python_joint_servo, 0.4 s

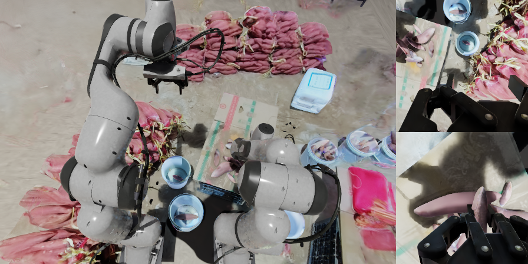R joints -11 -1 -2 -153 -1 152 -52, 406 -321 450, -1 -1 -100, -62 78 0, 26. L joints -4 -2 -10 -78 -1 72 -15, 473 99 918, -8 0 -100, 0 100 0, 89. Camera -106 -26 1547, 54 0 -84, 4 -100 2
right.servo_j([-0.200, -0.017, -0.031, -2.671, -0.015, 2.646, -0.907])
right.gripper.move(0.026)
left.servo_j([-0.069, -0.036, -0.175, -1.366, -0.026, 1.248, -0.268])
left.gripper.move(0.089)

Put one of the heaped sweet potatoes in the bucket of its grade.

right.servo_j([-0.192, -0.008, -0.023, -2.660, -0.006, 2.631, -0.899])
right.gripper.move(0.000)
